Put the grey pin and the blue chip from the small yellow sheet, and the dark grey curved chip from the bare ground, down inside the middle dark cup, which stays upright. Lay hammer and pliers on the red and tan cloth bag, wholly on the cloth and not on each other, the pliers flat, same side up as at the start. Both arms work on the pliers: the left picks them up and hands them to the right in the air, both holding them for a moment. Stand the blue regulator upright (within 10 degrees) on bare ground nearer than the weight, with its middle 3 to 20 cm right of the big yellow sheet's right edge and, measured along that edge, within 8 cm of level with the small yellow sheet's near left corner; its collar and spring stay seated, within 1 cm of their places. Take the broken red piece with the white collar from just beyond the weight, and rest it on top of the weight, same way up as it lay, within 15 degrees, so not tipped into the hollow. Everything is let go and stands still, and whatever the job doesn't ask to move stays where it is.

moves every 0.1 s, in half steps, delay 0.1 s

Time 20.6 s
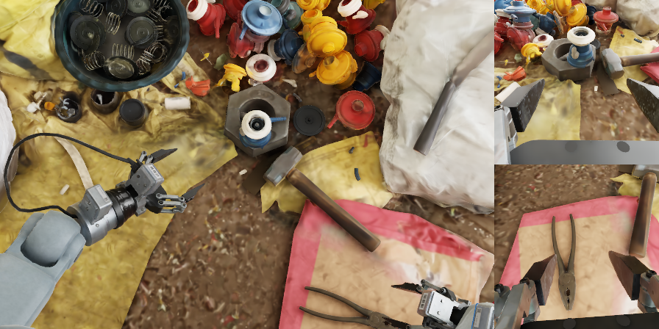C575 R559774261439575526540501591059e624659179 L472767321569548554561499421087e391682210

R434542648498542507500e468590571
R422546659493540504500e463592598
R410542659491532498500e460584624
R409534655491522492500e457568643
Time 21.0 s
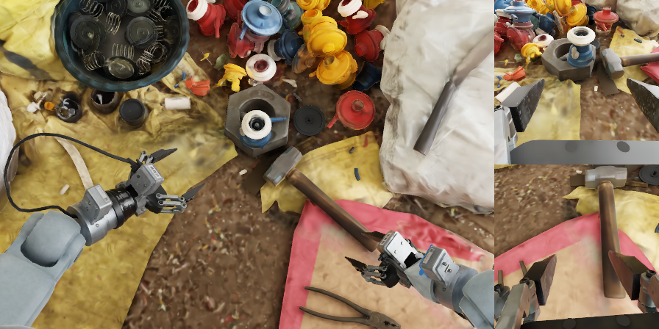C575 R544783291447575540565507575059e617675196 L472767321569548554561499421087e391682210

R415522639490512488500e457548649
R428514620491506482500e460526646
R447506598494500479500e464508631
R464500572498496480500e473496601
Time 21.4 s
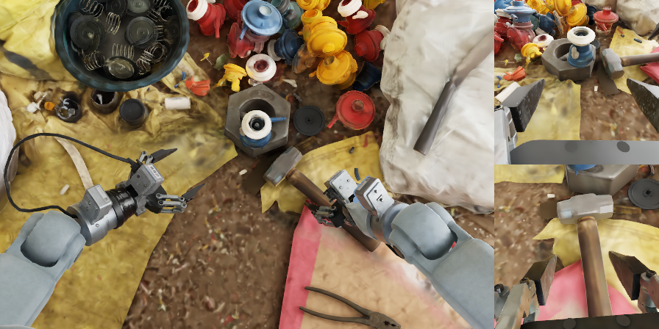C575 R527786317458583537570503571059e609682222 L472767321569548554561499421087e391682210

R487500543500498485500e484494561
R499502517500500494500e493496525
R503504503
R504504501
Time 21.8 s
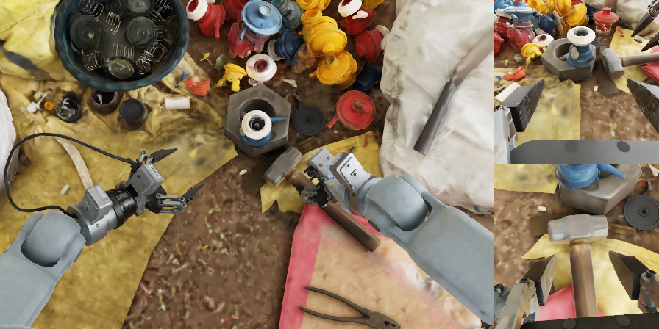C575 R525786320462585537570501571059e607682231 L472767321569548554561499421087e391682210

R503502503
R503502503
hold
hold
